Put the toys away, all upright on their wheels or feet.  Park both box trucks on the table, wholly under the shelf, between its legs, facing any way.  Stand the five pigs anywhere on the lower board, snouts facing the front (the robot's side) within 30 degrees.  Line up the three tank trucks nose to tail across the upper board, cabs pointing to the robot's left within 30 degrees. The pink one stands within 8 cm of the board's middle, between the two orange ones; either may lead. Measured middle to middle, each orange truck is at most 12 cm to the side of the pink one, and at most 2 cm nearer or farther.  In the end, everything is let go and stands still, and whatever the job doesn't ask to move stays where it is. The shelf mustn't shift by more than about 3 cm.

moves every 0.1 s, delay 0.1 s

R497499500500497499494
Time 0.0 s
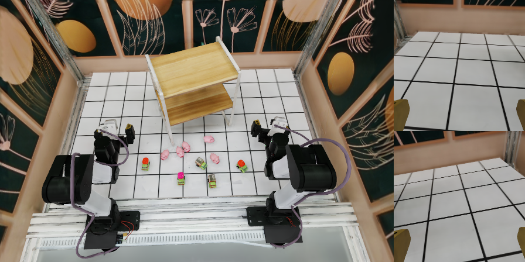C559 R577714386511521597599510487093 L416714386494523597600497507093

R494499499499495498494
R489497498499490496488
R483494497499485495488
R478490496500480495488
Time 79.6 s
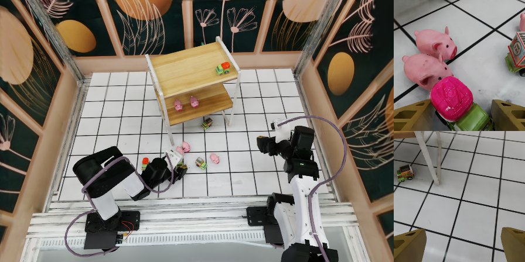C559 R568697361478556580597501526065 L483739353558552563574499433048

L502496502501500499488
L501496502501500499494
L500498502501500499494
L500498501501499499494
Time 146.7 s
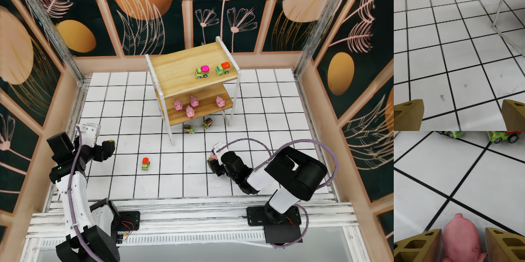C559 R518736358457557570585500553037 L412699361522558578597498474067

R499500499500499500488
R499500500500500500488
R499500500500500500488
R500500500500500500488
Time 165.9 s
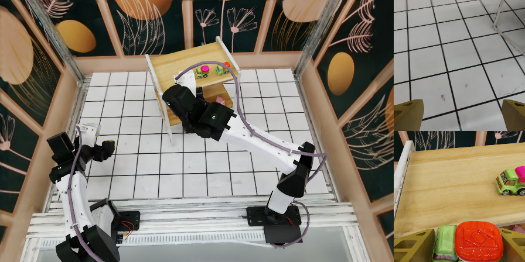C559 R490650378486539591599497516049 L412699361522558579597498475067

R482494541510495506500
R477497540507494505500
R474508536503494502500
R472514535500494501500
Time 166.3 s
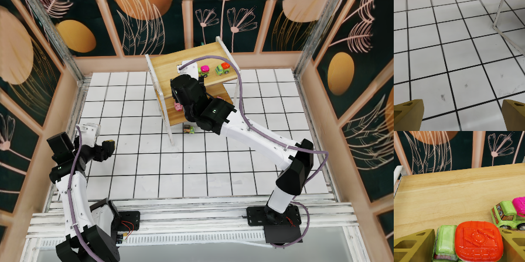C559 R491647390486530594599499515049 L412699361522558579597498475067

R475512527500494501500
R479507521501495503500
R482503513501496504500
R483502510501496504500
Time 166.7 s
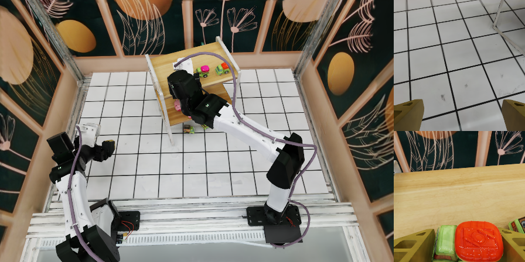C559 R488652397485531594599498517049 L412699361522558579597498475067

R484502508501496503500
R485502508501496503500
R486503508500497502500
R486504507500497502500
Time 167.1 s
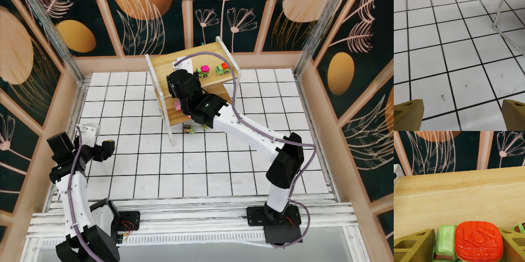C559 R487651397483530594598499518049 L412699361522558579597498475067

R488504506500497501514
R492503503500498501510
R496499501500499501506
hold
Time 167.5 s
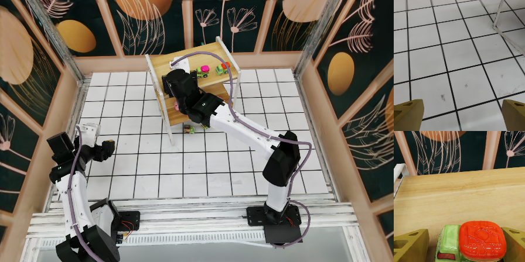C559 R484652399481530594598500520060 L412699361522558579597498475067

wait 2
R501502500
R501502500
R504501493
R508500485
R511497473
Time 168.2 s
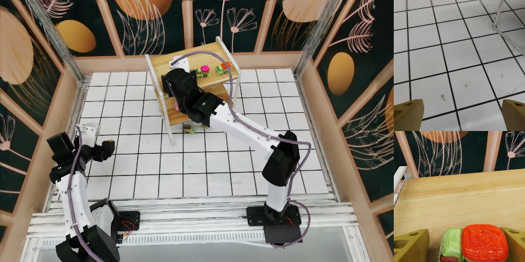C559 R484652399480529594598500521059 L412699361522558579597498475067

R514494462
R516488451
R516484445498501500500
R517487457
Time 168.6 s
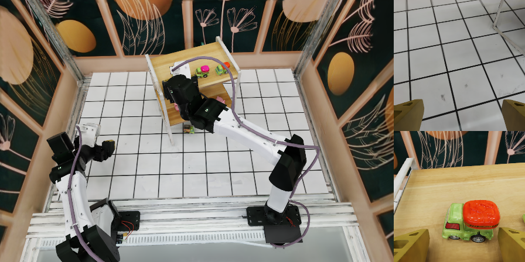C559 R485652393479530593598499522059 L412699361522558579597498475067

R526493461495503499500
R532501460491502497500
R532505462490502496500
R538512464492501496500
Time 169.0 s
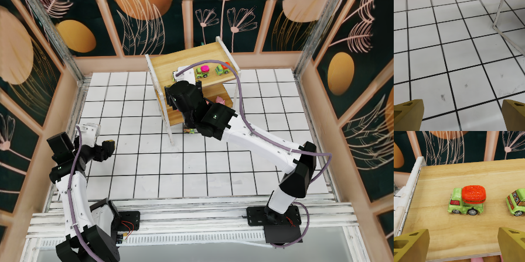C559 R487647382478532592597501523059 L412699361522558579597498475067

R543520469493502496500
R548528471493501496500
R535520478495501498500
R534520481496500499500
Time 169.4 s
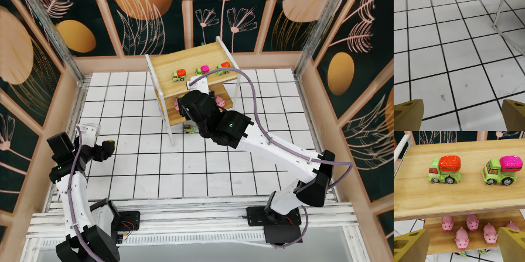C559 R498651373479539590597500523059 L412699361522558579597498475067

R536522482496500500500
R542528481496500499500
R533517486
R532514487498500502500
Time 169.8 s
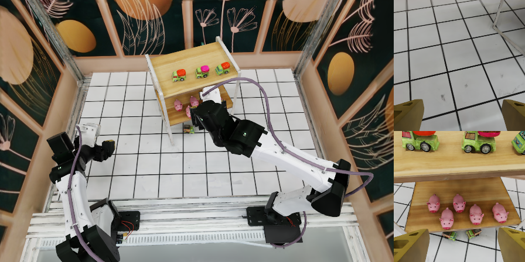C559 R507658369480543588597498523059 L412699361522558579597498475067

R533518487
R540526486497499500500
R530518488
R528516489
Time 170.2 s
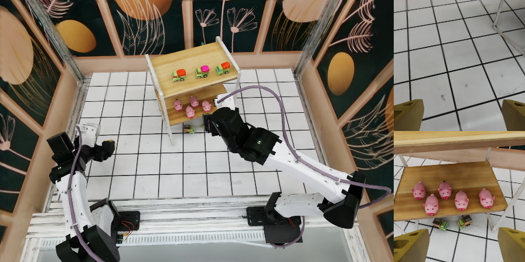C559 R518665365480546587598500522059 L412699361522558579597498475067

R529521489498498500500
R538529488497498498500
R529520490498498499500
R527520490498497499500
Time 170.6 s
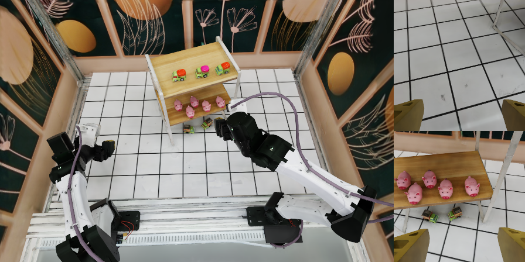C559 R527670364481548586598501522059 L412699361522558579597498475067

R527524490498496499500
R535531490497496498500
R525523490498496498500
R522521491498494499500
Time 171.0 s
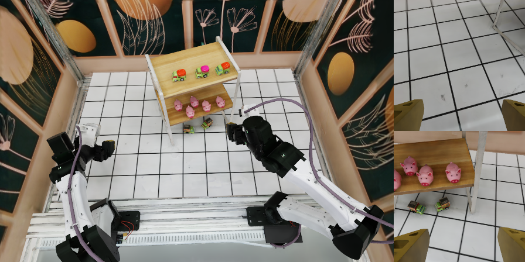C559 R537676363482550585598501520059 L412699361522558579597498475067

R523525492498494498500
R532532492497495498500
R521524492498494498500
R517522493499492499500
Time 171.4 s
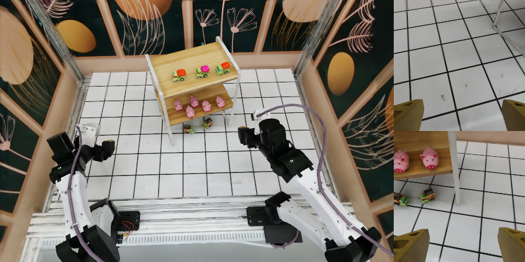C559 R548682362484553583598500518059 L412699361522558579597498475067

R518524495498491499500
R524529495498493499500
R515521495499492499500
R506517494500490500500
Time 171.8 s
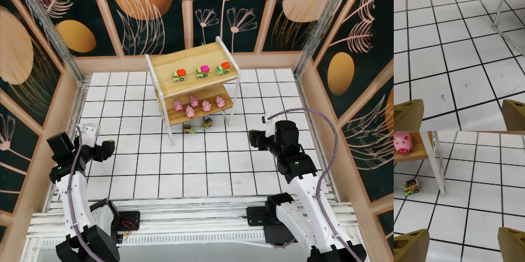C559 R560690362486557581599500517059 L412699361522558579597498475067

R504513495501490500500
R507514496501492500500
R505514496501493499500
R501513496501493500500
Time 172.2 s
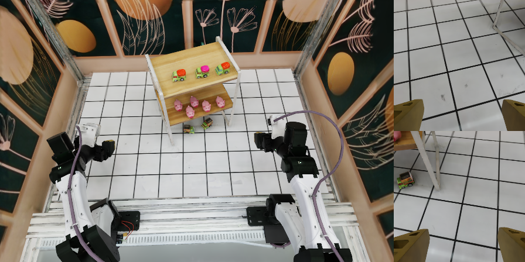C559 R565693362483558580598501520059 L412699361522558579597498475067

R497511496501493500500
R498510496500494500500
R499510497500495500500
R501512497500496500500
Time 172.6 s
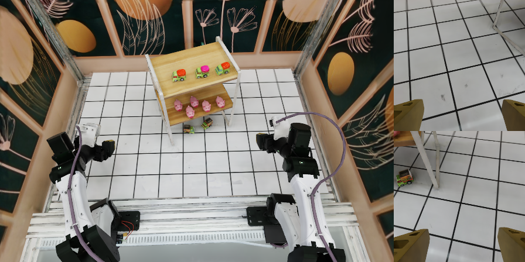C559 R566694362481557580597500523059 L412699361522558579597498475067

R502513497500496500500
R501514496500496500500
R498511496500496500500
R495509496500496500500
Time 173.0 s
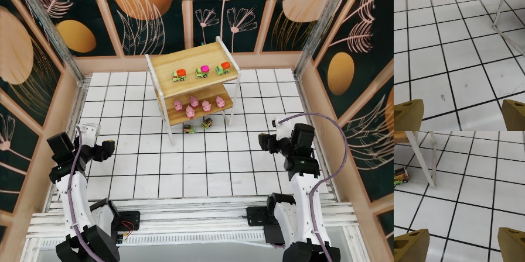C559 R569695362481557580597500523059 L412699361522558579597498475067

R494508496500496501500
R495508496500497501500
R495508496
R497507497
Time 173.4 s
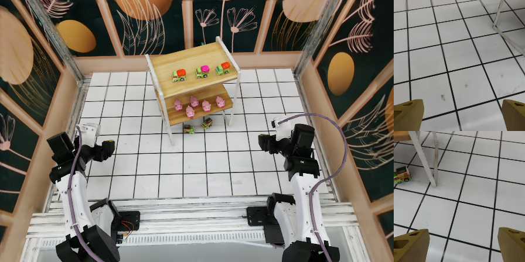C559 R569696362480557580597500525059 L412699361522558579597498475067

R498504498
hold
hold
hold
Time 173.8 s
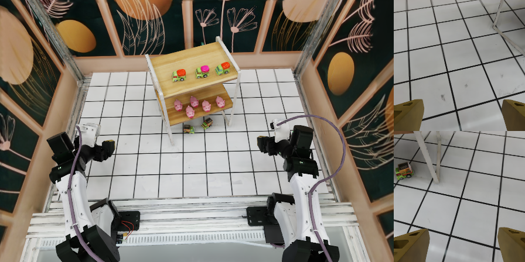C559 R568698361478558578596501526059 L412699361522558579597498475067

hold
hold
hold
hold
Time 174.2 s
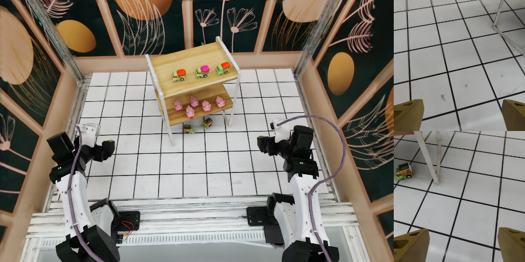C559 R568698361478557579596501526059 L412699361522558579597498475067

hold
hold
hold
hold
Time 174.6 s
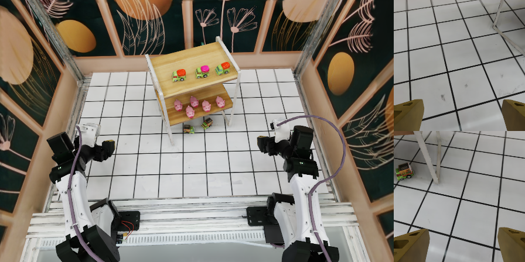C559 R568698361478557579596501526059 L412699361522558579597498475067

hold
hold
hold
hold
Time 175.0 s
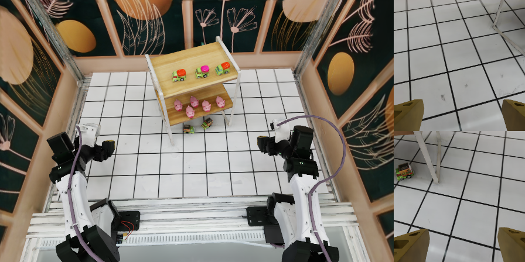C559 R568698361478557579596501526059 L412699361522558579597498475067

hold
hold
hold
hold
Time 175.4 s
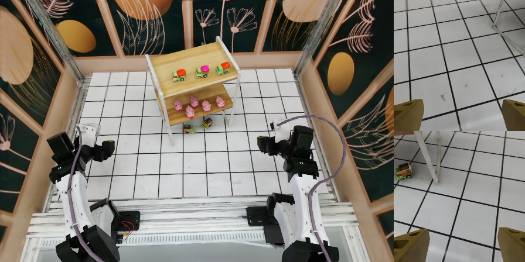C559 R568698361478557579596501526059 L412699361522558578597498475067

done
